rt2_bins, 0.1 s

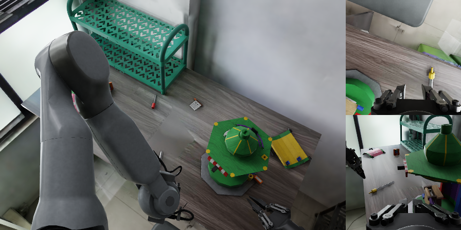R 376 -26 207, 29 86 -42, 95 -32 -1, 12. L 287 219 149, 32 13 -94, -38 92 0, 33. Camera 62 53 1073, 43 28 -86, 54 -84 0

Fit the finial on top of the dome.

0 128 128 128 128 128 128 221 132 132 122 128 122 127 157
